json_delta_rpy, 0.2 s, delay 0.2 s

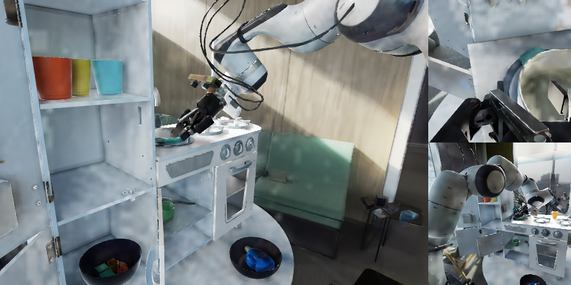R 689 42 480, 9 79 -60, 99 -11 1, 55. Camera 46 472 672, 72 -64 -27, -66 -75 4

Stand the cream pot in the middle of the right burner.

{"arm": {"position": {"x": 0.0, "y": 0.4, "z": -0.3}, "rotation": {"roll": 0.0, "pitch": 0.0, "yaw": 0.2}, "grip": 0.34}}
